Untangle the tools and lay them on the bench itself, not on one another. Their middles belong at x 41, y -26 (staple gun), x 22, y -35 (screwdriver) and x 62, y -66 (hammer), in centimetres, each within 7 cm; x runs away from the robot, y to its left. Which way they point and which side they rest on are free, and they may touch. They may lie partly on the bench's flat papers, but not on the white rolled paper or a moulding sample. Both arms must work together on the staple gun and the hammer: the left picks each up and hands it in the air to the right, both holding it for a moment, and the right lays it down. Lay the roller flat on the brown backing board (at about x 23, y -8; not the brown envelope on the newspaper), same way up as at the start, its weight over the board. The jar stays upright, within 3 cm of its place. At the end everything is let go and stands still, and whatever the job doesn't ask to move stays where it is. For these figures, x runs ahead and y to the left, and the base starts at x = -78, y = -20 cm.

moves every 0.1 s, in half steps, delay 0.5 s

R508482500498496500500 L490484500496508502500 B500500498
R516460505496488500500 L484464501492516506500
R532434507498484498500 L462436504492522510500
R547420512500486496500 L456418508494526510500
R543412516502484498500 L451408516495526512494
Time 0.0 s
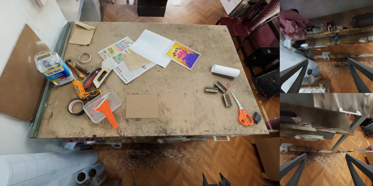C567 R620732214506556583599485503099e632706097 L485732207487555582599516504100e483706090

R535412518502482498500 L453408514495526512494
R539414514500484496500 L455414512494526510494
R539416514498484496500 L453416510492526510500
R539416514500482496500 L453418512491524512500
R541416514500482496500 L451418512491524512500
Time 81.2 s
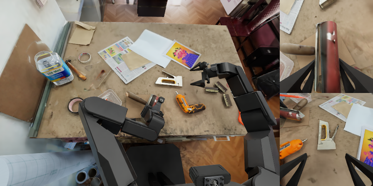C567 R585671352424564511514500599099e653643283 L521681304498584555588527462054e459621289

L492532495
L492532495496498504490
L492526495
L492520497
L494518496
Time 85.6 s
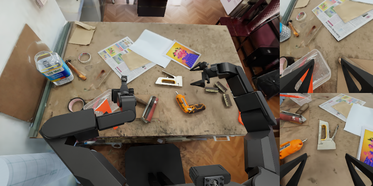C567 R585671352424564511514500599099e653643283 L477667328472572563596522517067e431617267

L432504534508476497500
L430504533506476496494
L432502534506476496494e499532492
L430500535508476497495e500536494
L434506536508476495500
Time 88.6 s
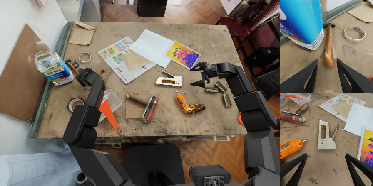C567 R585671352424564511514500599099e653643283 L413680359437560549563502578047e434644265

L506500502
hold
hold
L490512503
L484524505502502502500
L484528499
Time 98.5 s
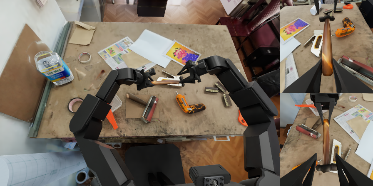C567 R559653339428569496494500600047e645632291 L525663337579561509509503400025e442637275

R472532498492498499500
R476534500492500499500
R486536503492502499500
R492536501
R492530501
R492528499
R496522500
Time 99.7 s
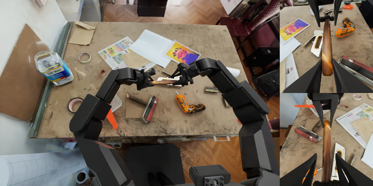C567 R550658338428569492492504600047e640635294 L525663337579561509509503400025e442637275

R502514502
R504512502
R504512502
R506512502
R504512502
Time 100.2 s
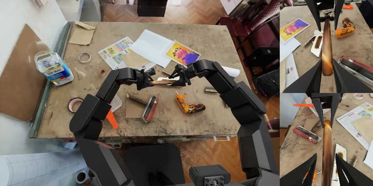C567 R548660338428569492492504600047e639636294 L525663337579561509509503400025e442637275

R504512502498502500460
R502506502500502500460
R502500502500502500466
R502500500500500500475
R502498500500500500475
R502498500500500500475
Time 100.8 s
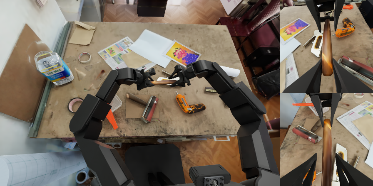C567 R548662338428569491492505600041e638637294 L525663337579561509509503400025e442637275

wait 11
L500500500500500500518
L500500500500500500518
L500500500498500500517
L500506496
L502510496
L500508496
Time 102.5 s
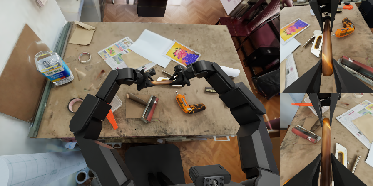C567 R548662338428569492493505600026e638638294 L526663337579561509509503400025e442637275

L500508498
L482494497
L464480494
R515500515500512500490 L444466498
R530502530500522500490 L426456501
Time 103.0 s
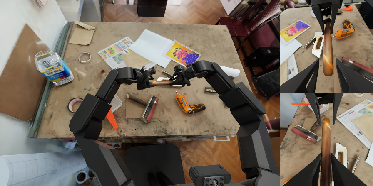C567 R549663338429569492493505600026e638638294 L526661337579560509509504400042e442637275

R549504543502530498490 L426458501502496504500
R555502550502534500490 L432464502
R553498548502534500490 L458482503
R553500548502534500490 L474498506
R553500546502534500490 L488506503
R553500546502534500490 L488506501
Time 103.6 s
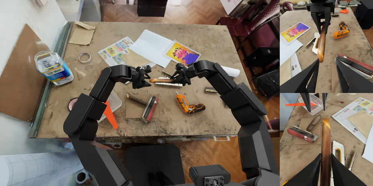C567 R552663343428570499504506600026e641638292 L519654335580559507506503400042e438632273

R555498546504534500490 L490506501
R553498548504534500490 L490506501
R553498548502534500490 L490504501
R553498548502534500490 L492502501
R555500550502536500490e505514492 L494502502
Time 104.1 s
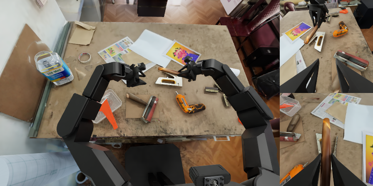C567 R565665356432570522536505593026e647639288 L513650335580560508507504400042e435628271

R559502550500536498490e502514494
R557504550500536500490
R553502552500536500490
R549500551502536502490
R547502553502534500490
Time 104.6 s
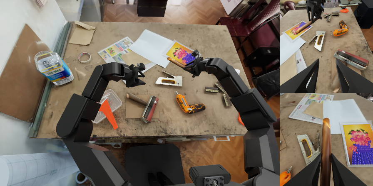C567 R578666369443570543562503578026e651640286 L512650335579560508508503400042e435628271

R547502551500534500490
R549500553500536500490
R548488555504536500490
R548480559504536500490
R550480559504534500490
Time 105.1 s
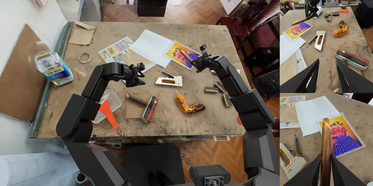C567 R593668381461571559585502553026e650642286 L512650335579560508508503400042e435628271

R550482557504534500490
R532486536502522500490
R526486532502520500490
R528484534504520500490
R526480536504520500490
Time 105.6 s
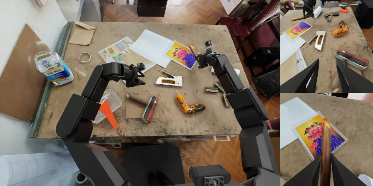C567 R604672392480572567596501527026e646642288 L512650335579560508508503400042e435628271

R522480528502516500490
R517482523502512500490
R513482521502512500490
R511480519502510500490
R509478519504508498490
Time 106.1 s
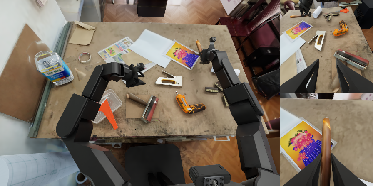C567 R614673402497571570600501504026e638639293 L512650335579560508508503400042e435628271

R511480517504508498490
R509480517502508500490
R507480516502508500490
R505478514
R501478508
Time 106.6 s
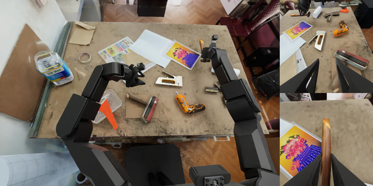C567 R619673406504571570600501493026e633636296 L512650335579560508508503400042e435628271

R498478506
R496478506
R496478506
R496478506
R496480506
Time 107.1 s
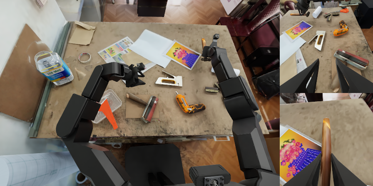C567 R622674408508571570599501487026e630634298 L512650335579560508508503400042e435628271

R496484506
R494494502
hold
hold
B502496500
B502491500
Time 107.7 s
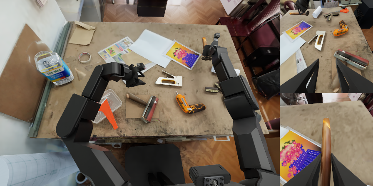C567 R622672408509570571599500487026e630633298 L512650335579560508508503400042e435628271

B503486500
B503482500
B503480499
B503479499
B503479499
B503480500
B504480500
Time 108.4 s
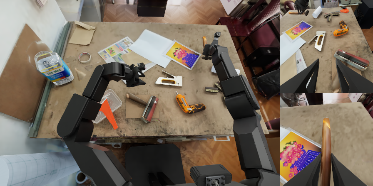C567 R622671409508570571599501488026e630633299 L512650335579560508508503400042e436628271

B504480499
B504480499
B503479500
B503479500
B503479499
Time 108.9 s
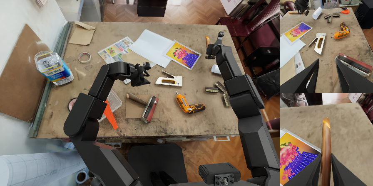C567 R628671410508570571599501488026e637633300 L519650336579560508508503400042e442628272

B503479499
B503480499
B503480499
B503480499
B503480500
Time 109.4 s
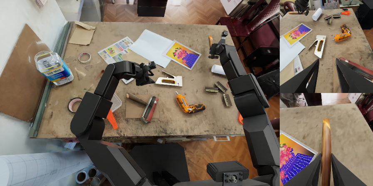C567 R633671411508570571599501488026e642633301 L524650337579560508508503400042e448628273

B504480500
B504479499
B504479499
B503479499
B503479499
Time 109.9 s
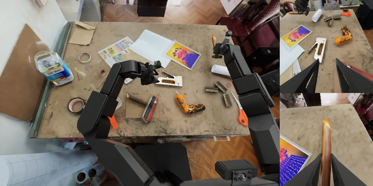C567 R641671412509570571599501487026e649633301 L531650339579560508508503400042e454628274

B502484500
B502490500
B502494500
hold
hold
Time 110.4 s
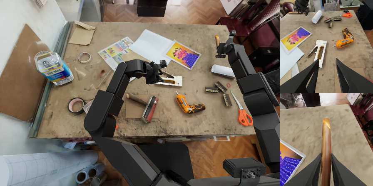C567 R647671413509570571599501487026e655633302 L537650340579560508508503400042e460628275

hold
hold
R500516502
R500534502
R500554500
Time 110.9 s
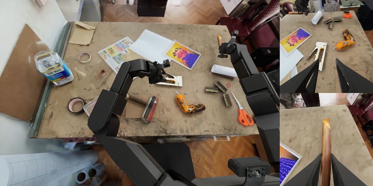C567 R650671413509570571599501487026e658633303 L541650340579560508507503400042e464628276

R500566496496500500490
R502554496
R502540498
R502530500
R498526500
R498526500
R498522500
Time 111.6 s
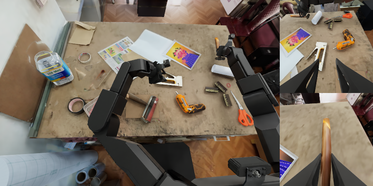C567 R650679414509569572599500488026e656635303 L541650340579560508507503400042e464628276

R500522498
R502520498
R502520498
R498520498
R498514498
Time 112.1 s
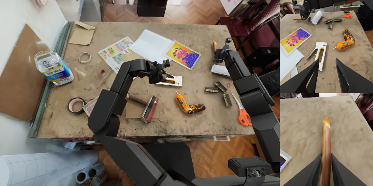C567 R650685414509569571599500488026e654637304 L541650340579560508507503400042e464628276

R500508498
R500506498
R500506498
R500506498
R500506498
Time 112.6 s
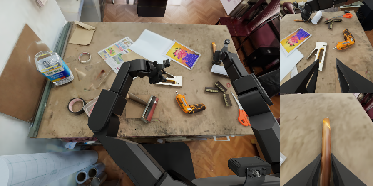C567 R650689414509569571599499488026e651637304 L541650340579560508507503400042e464628276

R500504498498500502523
R500502500498498500523
R500502500498500500521
hold
hold
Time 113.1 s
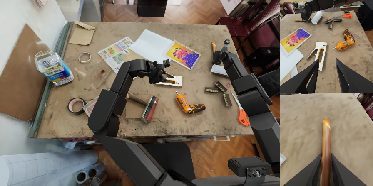C567 R650689414509569572599500488026e651637304 L541650340579560508507503400042e464628276

hold
hold
R502496500
hold
hold
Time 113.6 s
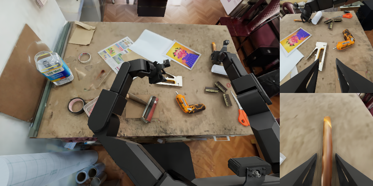C567 R650690414508570571599500488047e650636305 L541650340579560508507503400042e464628276

hold
R500484492
R499468484
R493450480506494500500
R488454473504494500500
R482446473504494500500
R480440473504494500500
R484438473504494500500
R492446469
R494452472
R494456474
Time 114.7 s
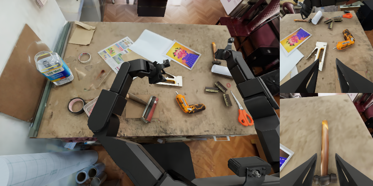C567 R651680409509571570599500486047e661640300 L541650340579560508507503400042e464628276

R495476484
R498490494
hold
R504504498
R504504498
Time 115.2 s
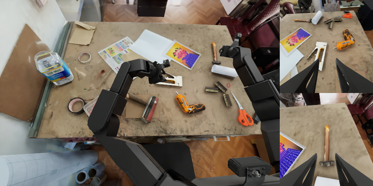C567 R649666403508571570599501488047e670639297 L541650340579560508507503400042e464628276

R504504498
R504504498
R504504498
R502504498
hold
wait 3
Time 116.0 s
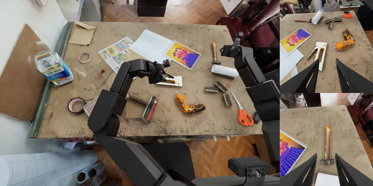C567 R648664401507570571599501489047e671639296 L541650340579560508507503400042e464628276

hold
hold
hold
hold
hold
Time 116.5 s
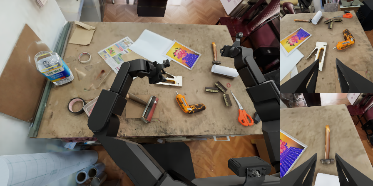C567 R648664401507570571599501489047e671639296 L541650340579560508507503400042e464628276

hold
hold
hold
hold
hold
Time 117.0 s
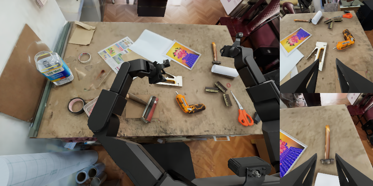C567 R648664401507570571599501489047e671639296 L541650340579560508507503400042e464628276

done
